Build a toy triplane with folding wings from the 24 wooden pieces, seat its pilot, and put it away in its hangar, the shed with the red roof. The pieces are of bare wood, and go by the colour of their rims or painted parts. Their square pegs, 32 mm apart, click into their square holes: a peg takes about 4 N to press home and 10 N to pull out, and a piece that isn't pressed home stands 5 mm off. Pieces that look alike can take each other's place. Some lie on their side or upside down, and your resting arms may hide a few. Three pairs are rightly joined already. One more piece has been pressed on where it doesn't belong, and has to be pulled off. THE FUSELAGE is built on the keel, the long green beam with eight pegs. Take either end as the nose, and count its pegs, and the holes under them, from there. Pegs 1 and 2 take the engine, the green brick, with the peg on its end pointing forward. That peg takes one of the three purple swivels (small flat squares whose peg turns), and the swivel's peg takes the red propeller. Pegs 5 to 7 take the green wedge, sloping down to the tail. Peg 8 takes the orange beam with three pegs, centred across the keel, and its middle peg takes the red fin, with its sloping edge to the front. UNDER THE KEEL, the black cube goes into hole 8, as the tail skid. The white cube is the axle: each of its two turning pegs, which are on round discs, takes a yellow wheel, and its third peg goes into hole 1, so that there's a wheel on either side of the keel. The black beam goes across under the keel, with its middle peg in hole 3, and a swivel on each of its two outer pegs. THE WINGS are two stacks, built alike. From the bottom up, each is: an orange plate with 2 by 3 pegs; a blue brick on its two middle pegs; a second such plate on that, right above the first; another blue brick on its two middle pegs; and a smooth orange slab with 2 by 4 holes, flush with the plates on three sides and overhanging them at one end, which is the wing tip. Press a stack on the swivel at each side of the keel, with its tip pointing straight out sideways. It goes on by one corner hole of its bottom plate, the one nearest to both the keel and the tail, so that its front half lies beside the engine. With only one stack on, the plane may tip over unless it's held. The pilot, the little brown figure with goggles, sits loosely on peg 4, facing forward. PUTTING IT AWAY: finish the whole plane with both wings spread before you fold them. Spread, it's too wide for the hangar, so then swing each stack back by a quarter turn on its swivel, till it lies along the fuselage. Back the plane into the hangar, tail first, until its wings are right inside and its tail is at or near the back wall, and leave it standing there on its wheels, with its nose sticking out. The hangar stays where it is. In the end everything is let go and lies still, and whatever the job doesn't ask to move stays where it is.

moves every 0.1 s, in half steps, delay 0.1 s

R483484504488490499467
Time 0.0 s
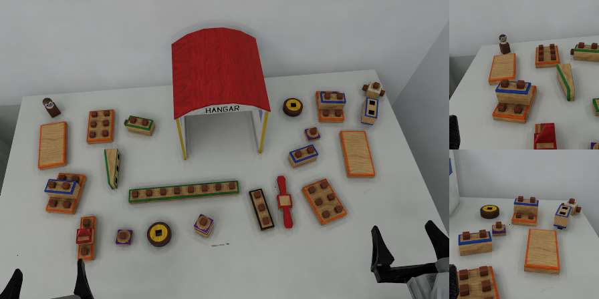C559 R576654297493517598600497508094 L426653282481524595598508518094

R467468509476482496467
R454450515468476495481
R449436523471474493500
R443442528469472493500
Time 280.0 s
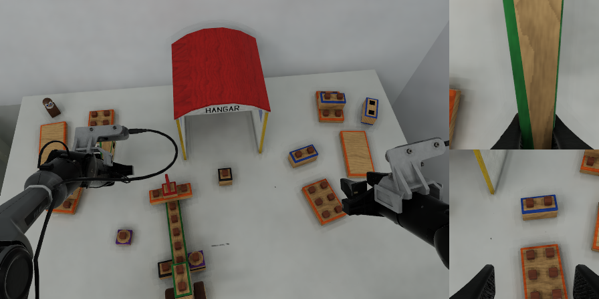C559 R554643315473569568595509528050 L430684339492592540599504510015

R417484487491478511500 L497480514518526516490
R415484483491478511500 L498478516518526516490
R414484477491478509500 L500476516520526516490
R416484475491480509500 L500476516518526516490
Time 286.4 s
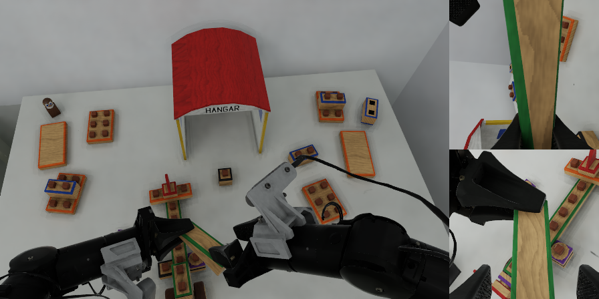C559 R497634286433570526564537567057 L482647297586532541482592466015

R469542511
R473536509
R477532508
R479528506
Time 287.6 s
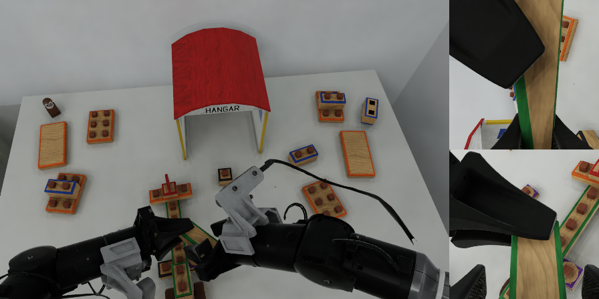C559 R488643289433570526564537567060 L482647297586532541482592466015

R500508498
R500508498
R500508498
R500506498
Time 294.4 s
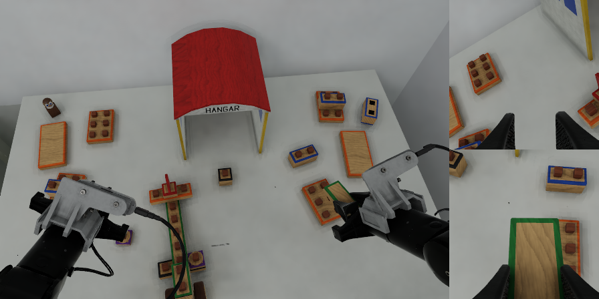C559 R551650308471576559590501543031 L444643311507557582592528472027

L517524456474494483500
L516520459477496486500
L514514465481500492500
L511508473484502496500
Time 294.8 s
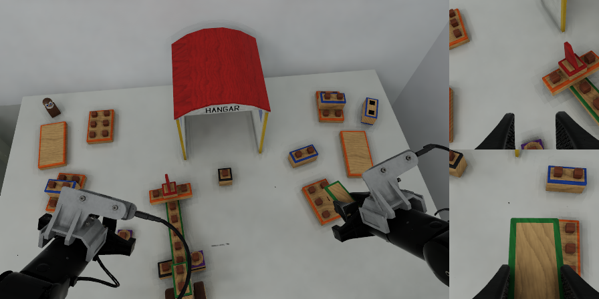C559 R551650308471576559590501543031 L448649303512569571596509475027

L508504479488504499500
L506502483492504501500
L504502484496504504500
L501500486495506506500
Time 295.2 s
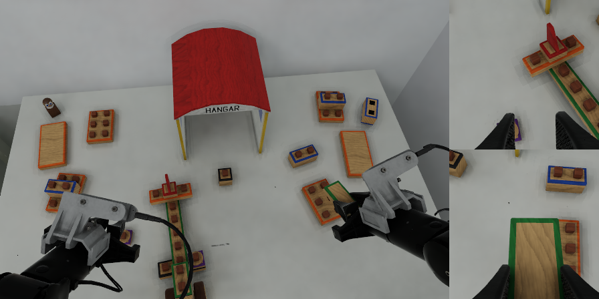C559 R551650308471576559590501543031 L450650299516574565597500477027

L501502488495504506500
L501504486495506506500
L499500490497506506500
L494498495499506508500
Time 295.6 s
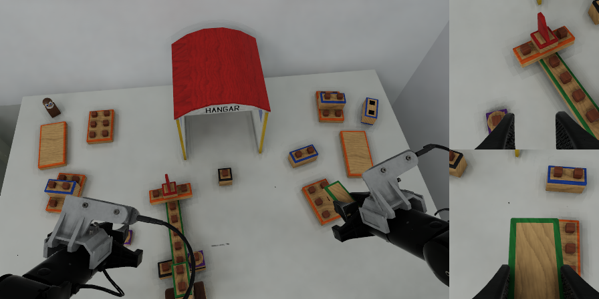C559 R551650308471576559590501543031 L452651296518577562597496477027

L492498499501506510500
L490496501503506512500
L490496501505506513500
L490496503505506513500
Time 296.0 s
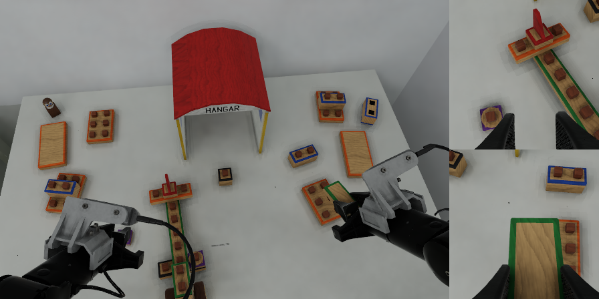C559 R551650308471576559590501543031 L452652296519577561597494477027

L492496503503506510500
L494498501501504508500
hold
hold
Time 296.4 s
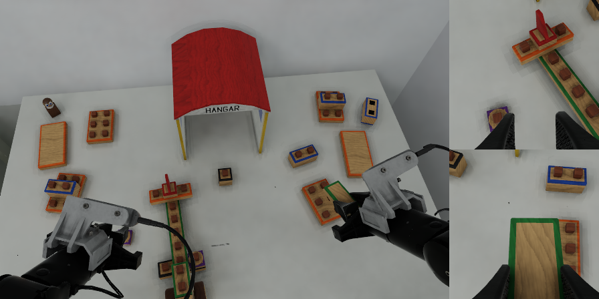C559 R551650308471576559590501543031 L451651296517577561597498475027

hold
hold
hold
R476490516494500499490 L480496502502490498500
R452482531490500501490 L457492504506482499500
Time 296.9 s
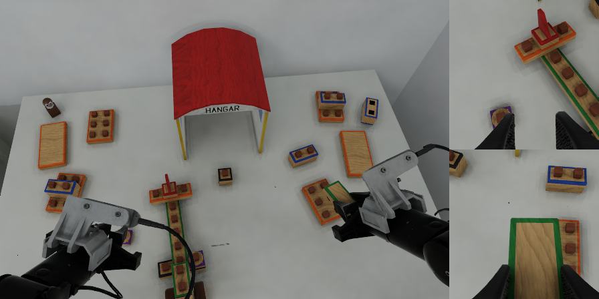C559 R551650308472576558590501543031 L451651296517577561597499474027

R433468543488500503490 L441488504508474497500
R425470544488502501490 L438490499508472499500
R421472542490504501490 L440494498508472497500
R422476538490504501490 L440496496508472497500
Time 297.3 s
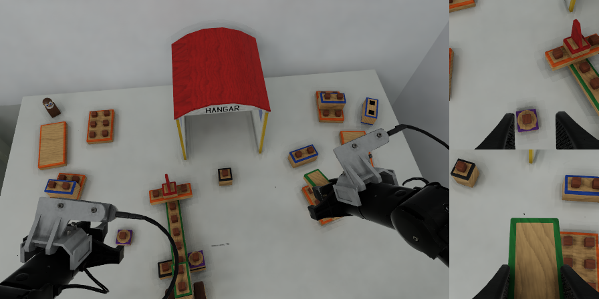C559 R541648314472581551591504542031 L442648297508574567599500488027

R449480525494504499490 L458498498506482499500
R448482521496502500490 L460496496506482499500
R437484522496504498490 L456494493508480499500
R425484526496504498490 L445494492510474499500
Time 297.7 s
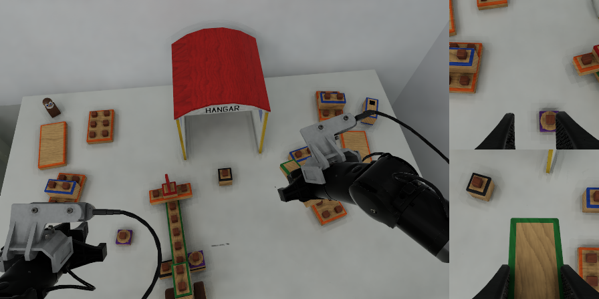C559 R530648320474585547592506539031 L434647296500572570600500500027

R448482517 L460498494506482499500
R448484513500504500490 L462496494508480499500
R441486510500506498490 L459494490508478499500
R426486514500506498490 L449492487510474499500
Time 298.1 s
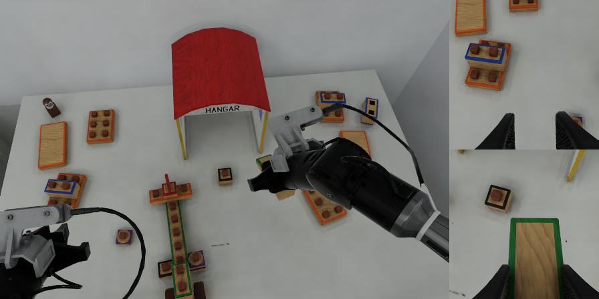C559 R519650323477587544593506536031 L427646294492569572599500512027

R449484509 L459496492508480501500
R449484505504506498490 L463496490508482501500
R443486502504506498490 L459494486510478501500
R429486503504508498490 L452492483512474501500
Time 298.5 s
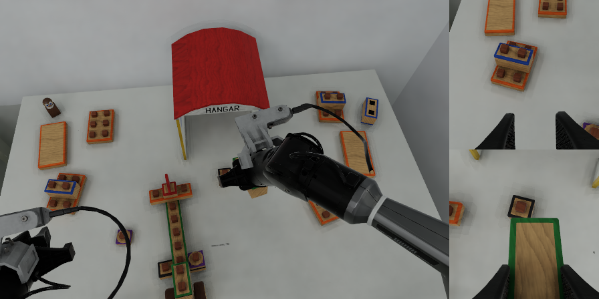C559 R508653325480588542594505533031 L420644292482566573597500524027

R454480499506504499490 L465496488508480501500
R456480495506506499490 L480498496506490501500
R448482495508508499490 L494500501
R436484495508510499490 L496502504
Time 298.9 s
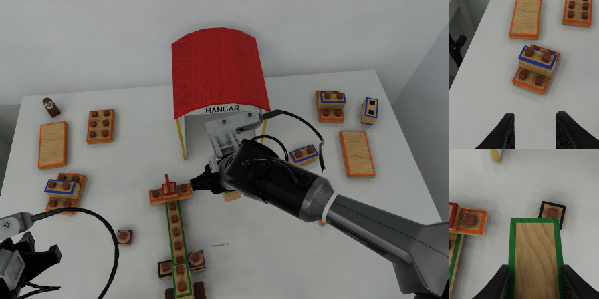C559 R496657325483589542595504530031 L416643290475564573595500533027

R456476493508506501490 L498504504
R461476490508506501490 L498504504
R455478487510508501490 L498502504
R447480486512510501490
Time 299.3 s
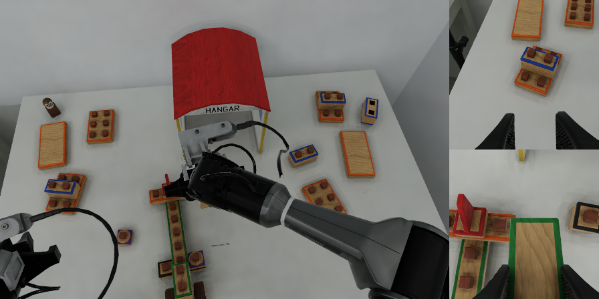C559 R486662324485589542596503527031 L415643290474563573594500533027

R463472488512506501490
R471466489512506501490
R479460492512506501490
R483458492512506501490
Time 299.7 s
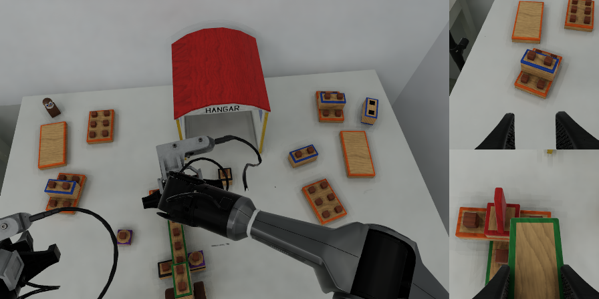C559 R476668321487589544597502524031 L415643290474563574594499534027

R489456493512506501490
R493452493512504501490
R496448496512504503490
R500444498512504503490
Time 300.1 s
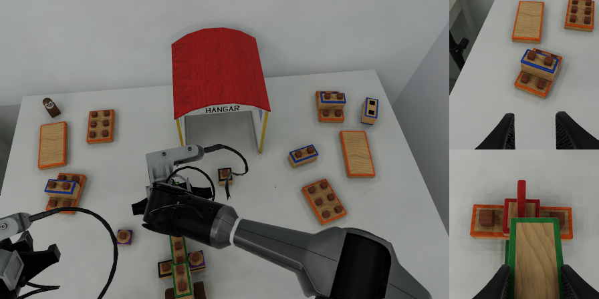C559 R472671319489589545597501522031 L415643290474563574594499534027

R500442500512504503490
R500442500512504501490
R500442500512504501490
R506440501512502501490
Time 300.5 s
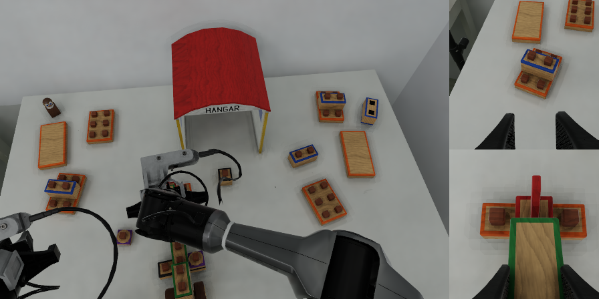C559 R469673318489588545598501521031 L415643290474563574594499534027

R512436503510502501490
R514432505510502503490
R515432506512502503490
R516432504510502503490
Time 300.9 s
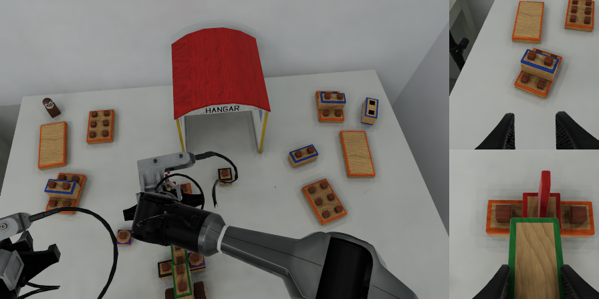C559 R468674318489588545598501521031 L415643290474563574594499534027

R516432504510502503490
R514438503510502503490
R508450505508500503490
R504470502
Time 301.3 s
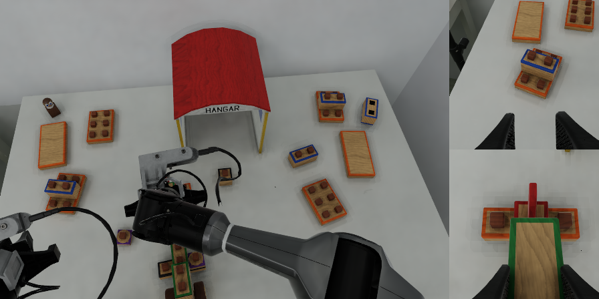C559 R470668319490587548598500520031 L415643290474563574594499534027

R500488500
hold
hold
hold
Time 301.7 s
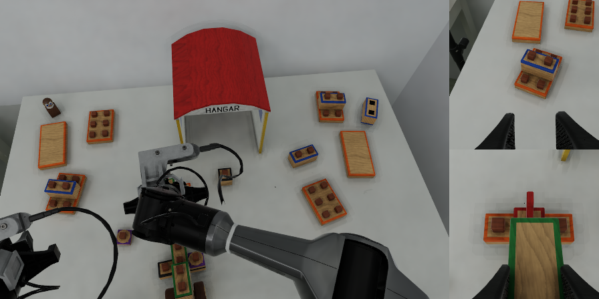C559 R470665319489586549598501520031 L415643290474563574594499534027

hold
R500520500
R498540498
R499554494
R497560492
R497546494
R497544494
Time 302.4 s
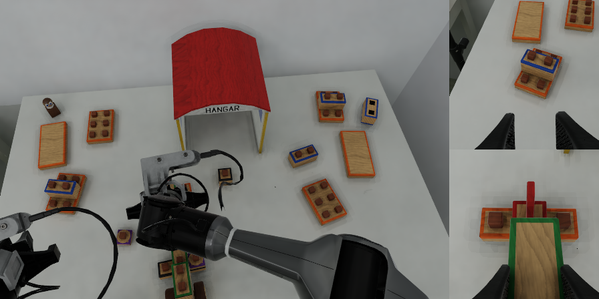C559 R470670318489586550598501520031 L415643290474563574594499534027

R499544494
R501548494
R500542496
R500538496
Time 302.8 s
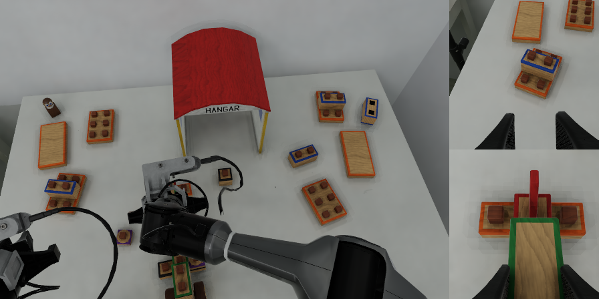C559 R470674317488586550598501520031 L415643290474563574594499534027

R501536494
R503538494
R503540494
R503540494
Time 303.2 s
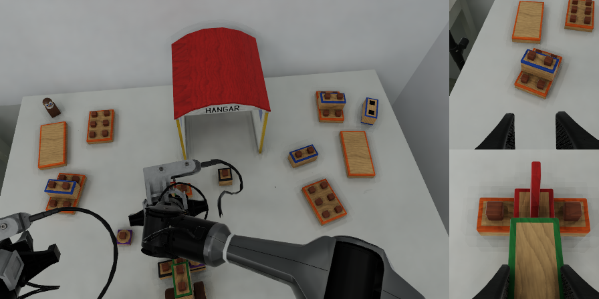C559 R470676317488585550598502520031 L415643290474563574594499534027

R503536494
R503530494
R502526496
R502524496
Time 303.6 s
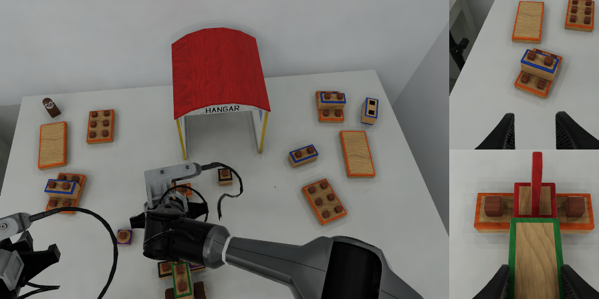C559 R470678317488585551598502520031 L415643290474563574594499534027

R504522496
R504518496
R502512498
R500506500
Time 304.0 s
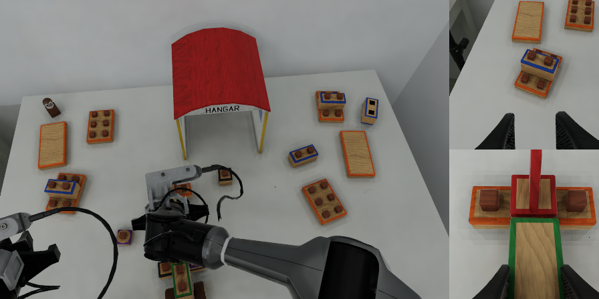C559 R470681316489586550598501520031 L415643290474563574594499534027

hold
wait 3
R500504500
R500510500
R500512500
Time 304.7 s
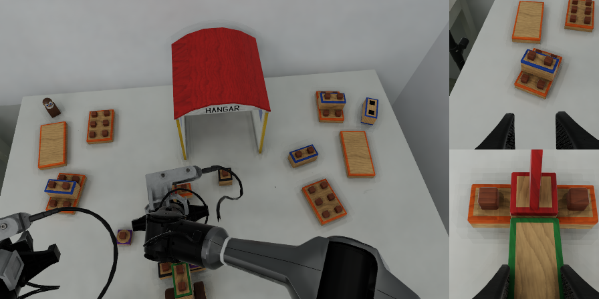C559 R470681316489586550598501520031 L415643290474563574594499534027

R500510500
R500508500
R500506500
R502506498
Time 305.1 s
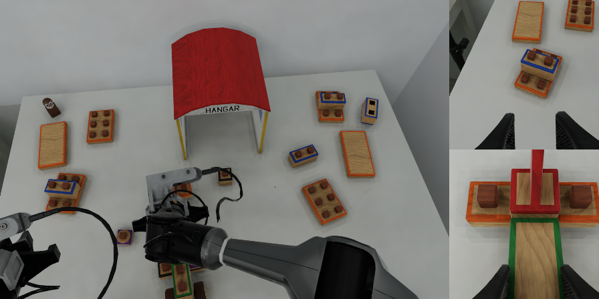C559 R470683316489586550598501520031 L415643290474563574594499534027

R502508498
R502506498
R502504498
hold
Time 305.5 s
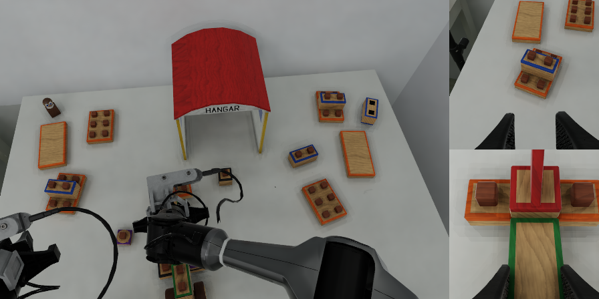C559 R470684316489586550598501520031 L415643290474563574594499534027

hold
R502504498
R502508500
R504514496496500496490
R507520495494500495490
R509526491495502493490
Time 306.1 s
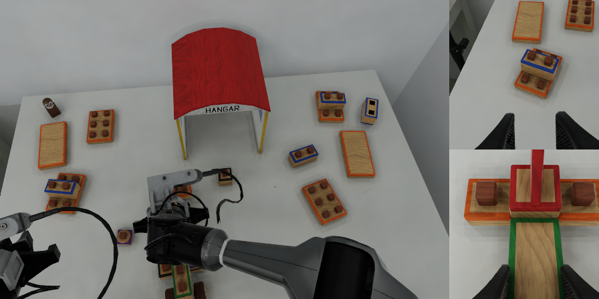C559 R470684316489586550598501520031 L415643290474563574594499534027

R509532489493502493490
R512538485493502491490
R514544483491502491490
R516546484491502491490
R518552482489504489490
R520560478489504487490
R523566476487504487490
R523570474487504487490
R525572472486504484490
R527578471486504482490
R529582469484504482490
R532586467484504482490
R534590465482504480490
R536592464482506480490
R538596462480506478490
R540600460480506478490
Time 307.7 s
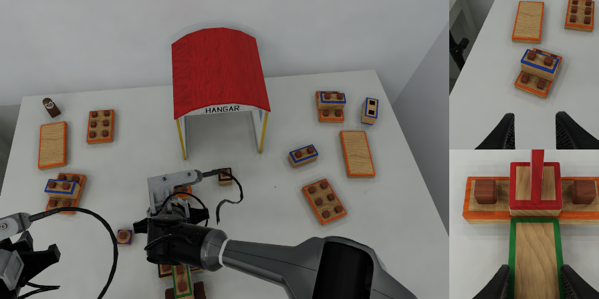C559 R470685316489586550598501520031 L415643290474563574594499534027

R543602458478506476490
R543602456478506476490
R547606455478508476490
R547610453476508475490
R549614451477508473490
R552618449475508471490
R554622445475508471490
R554622447475508471490
R500500500500500500490
hold
R505518492
R507518493496502496490
R514484501500504498490
R519450512504504500490
R542442524508508501490
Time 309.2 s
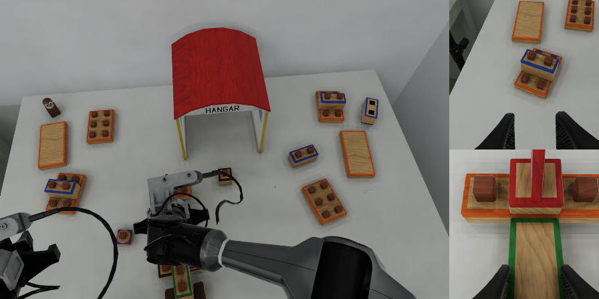C559 R470685316489586549598501519031 L415643290474563574594499534027

R555436534512512501490
R554438540514512503490
R550448539514512503490
R545458533512510503490
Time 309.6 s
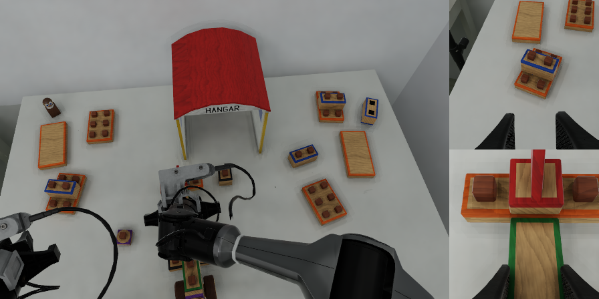C559 R477680319492584553599499516031 L415643290474563574594499534027

R539464528510508505490
R530466525510506505490
R524468523508506505490
R518470520508506505490
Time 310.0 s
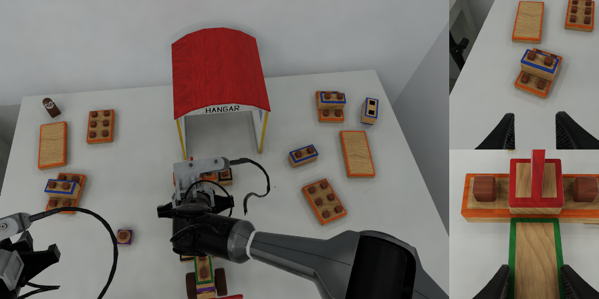C559 R484678322494582557599498512031 L415643290474563574594499534027

R518470518508504505490
R518472518508504505490
R518472520508504505490
R516472518508504505490
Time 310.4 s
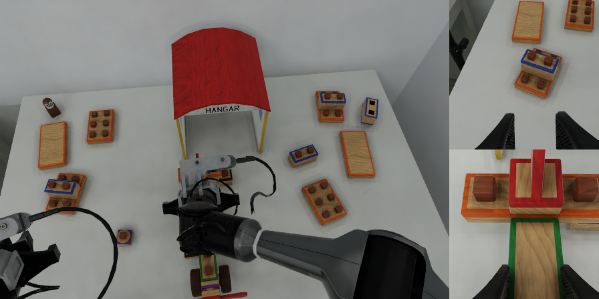C559 R486677324495581558599499511031 L415643290474563574594499534027

R510474515506504505490
R505476513504502502490
R503478510
R503478510
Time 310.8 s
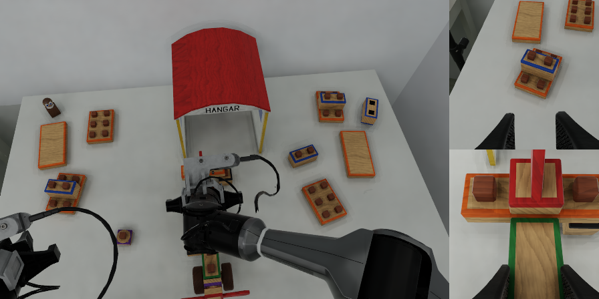C559 R488676325495580559599499510031 L415643290474563574594499534027

R503478510
R501480508
R499484506
R498490504
R500494502
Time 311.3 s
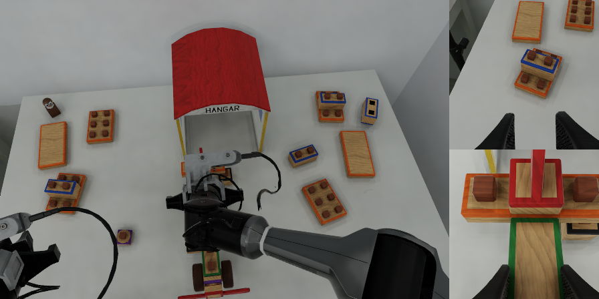C559 R488674326494580560600500510031 L415643290474563574594499534027

hold
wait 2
R526502503
R544504505500502500490
R548508503
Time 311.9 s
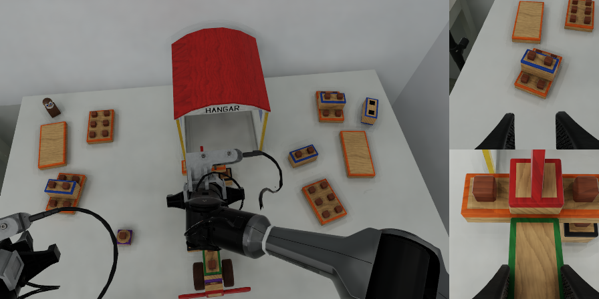C559 R489673326494579561600500509031 L415643290474563574594499534027

R542514502
R534516500
R530516497
R526514497
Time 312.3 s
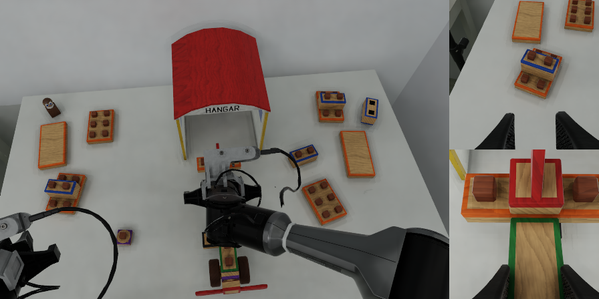C559 R497672327495579561600500508031 L415643290474563574594499534027

R521514496
R518516498
R510522497
R507528495
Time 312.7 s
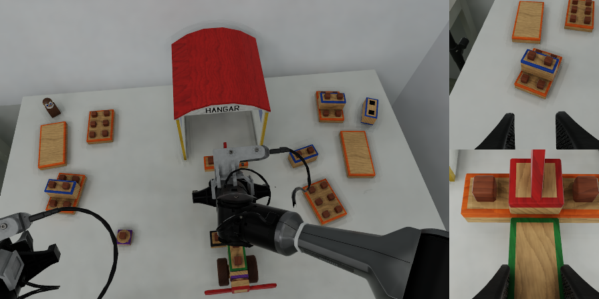C559 R500672327495579561600500509031 L415643290474563574594499534027

R501530494
R501528494
R501524494
R501524492
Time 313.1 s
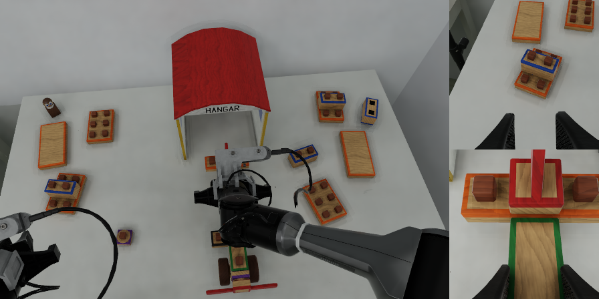C559 R501673328494578562600501509031 L415643290474563574594499534027

R503524492494500497490
R503524492494500497490
R501522494
R501518494
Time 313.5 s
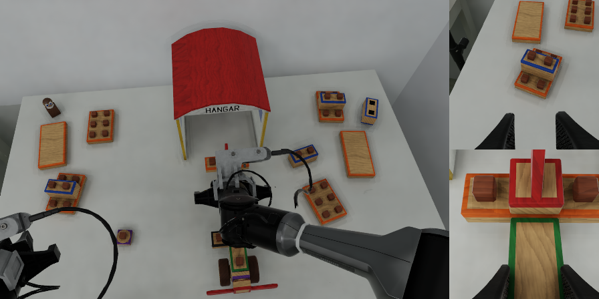C559 R501674327494579561600501509031 L415643290474563574594499534027

R500514496
R500506498
hold
hold
